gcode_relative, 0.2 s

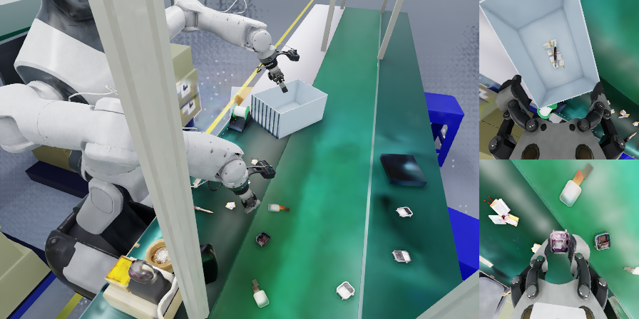R 454 33 58, 21 27 -94, 79 -61 0, 36. L 391 609 210, 39 27 -88, 57 -82 0, 119. Camera 639 -533 803, -27 69 -67, 93 37 0

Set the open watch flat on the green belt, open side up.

T1 G91 G1 X28.0 Y-2.7 Z-5.9 A-0.2 B0.0 C-4.8 S0.0
T2 G91 G1 X0.0 Y0.0 Z0.0 A0.0 B0.0 C0.0 S120.4
